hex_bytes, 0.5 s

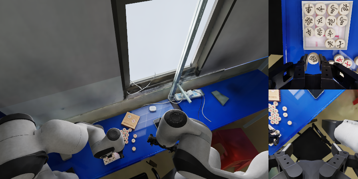R 123 733 204, -1 100 0, 94 1 -35, 85. L -117 1019 259, 0 100 0, -41 0 91, 24. Camera 1077, -1 78 62, 100 2 0

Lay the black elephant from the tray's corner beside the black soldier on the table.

80080080080080080000059679D858800800800FFF
